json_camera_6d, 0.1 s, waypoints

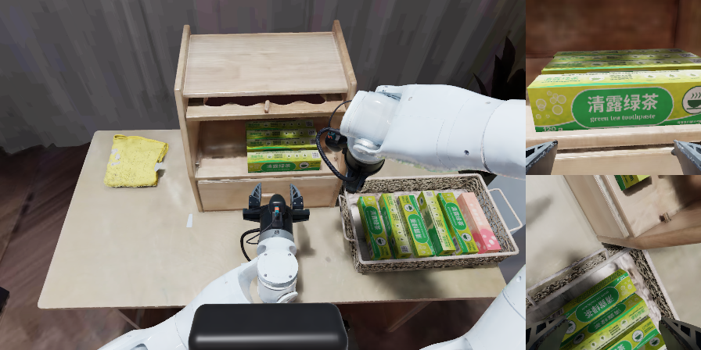R 218 -4 787, 11 33 94, 43 -87 26, 56. L 33 32 858, 3 -67 74, 100 2 -2, 70. Camera 910, 0 -58 -81
{"right": {"position": [0.218, -0.004, 0.787], "rotation": [-0.897, -0.372, 0.237, 0.427, -0.866, 0.259], "gripper": 0.056}, "left": {"position": [0.033, 0.032, 0.858], "rotation": [0.002, -0.740, -0.673, 1.000, 0.021, -0.020], "gripper": 0.070}}

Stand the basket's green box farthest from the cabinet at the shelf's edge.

{"right": {"position": [0.377, 0.009, 0.786], "rotation": [-0.578, -0.731, 0.362, 0.814, -0.544, 0.201], "gripper": 0.057}, "left": {"position": [0.060, 0.028, 0.866], "rotation": [-0.009, -0.740, -0.672, 0.999, -0.035, 0.025], "gripper": 0.070}}
